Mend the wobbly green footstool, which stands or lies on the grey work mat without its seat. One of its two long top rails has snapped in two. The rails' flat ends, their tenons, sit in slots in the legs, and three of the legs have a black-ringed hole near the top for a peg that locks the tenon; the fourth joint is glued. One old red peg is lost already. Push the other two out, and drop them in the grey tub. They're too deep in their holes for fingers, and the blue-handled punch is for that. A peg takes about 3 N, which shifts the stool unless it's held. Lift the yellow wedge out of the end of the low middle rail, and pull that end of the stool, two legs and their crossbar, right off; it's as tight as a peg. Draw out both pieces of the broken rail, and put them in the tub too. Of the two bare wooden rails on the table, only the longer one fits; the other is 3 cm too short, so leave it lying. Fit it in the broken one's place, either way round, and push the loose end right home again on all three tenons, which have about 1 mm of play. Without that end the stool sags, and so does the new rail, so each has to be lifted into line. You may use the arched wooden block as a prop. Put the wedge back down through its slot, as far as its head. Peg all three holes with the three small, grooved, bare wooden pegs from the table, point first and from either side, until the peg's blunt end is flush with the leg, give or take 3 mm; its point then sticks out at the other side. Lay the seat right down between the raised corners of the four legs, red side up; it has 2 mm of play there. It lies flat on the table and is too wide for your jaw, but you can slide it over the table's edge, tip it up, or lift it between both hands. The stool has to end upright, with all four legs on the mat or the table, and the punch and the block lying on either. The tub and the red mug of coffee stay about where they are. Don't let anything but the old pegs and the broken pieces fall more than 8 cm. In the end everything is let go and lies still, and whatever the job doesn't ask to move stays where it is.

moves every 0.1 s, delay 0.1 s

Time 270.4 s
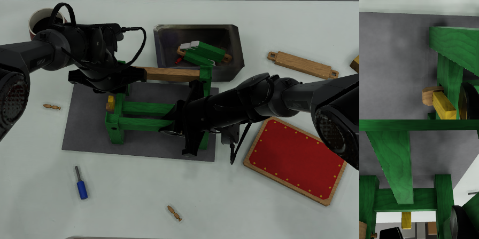C566 R492719344431572508489501401014 L471720364519597516598482493013

R500503495 L500503495
R500503495 L500503495
R501504495 L500503495
R501503495 L500502495
R501503495 L500502496
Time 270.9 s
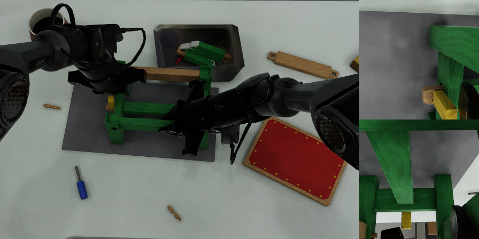C566 R492719344431572508489501401014 L471720364519597516598482493013

R500504495 L500501498
R500504495
R501503495
R501503495
R501503495
R500503495
R500504495 L500500499500500500493
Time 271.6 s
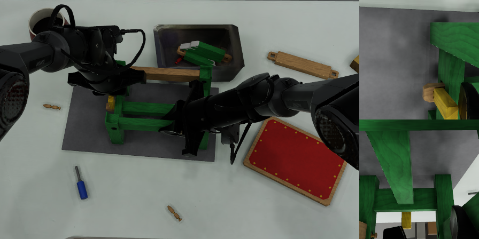C566 R492719344431572508489501401014 L471720363519597516598482493013

R501503495 L500500499500500500493
R501503495
R500504495
R501504495
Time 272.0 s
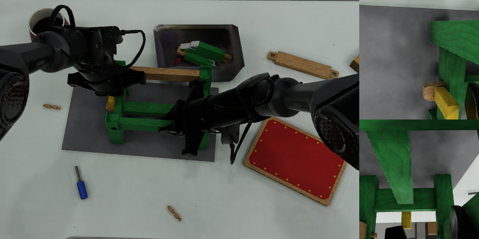C566 R492719344431572508489501401014 L471720363519597515598482493003

R501503495
R500503495
R500503495
R501503495 L499500503
R501504495 L498499505
R501504495 L498499507
R500503495 L498498509
R500503495 L498500509
R501503495 L498502508
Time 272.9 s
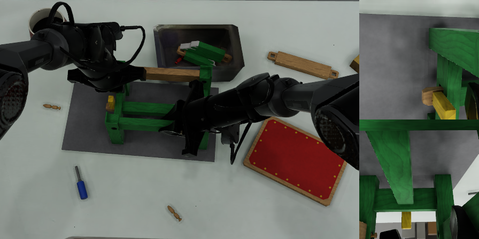C566 R492719344431572508489501401014 L471719365520597517598481493003

R500503495 L497504507
R500503495 L497504507
R501503495 L497503510
R501503495 L497502512
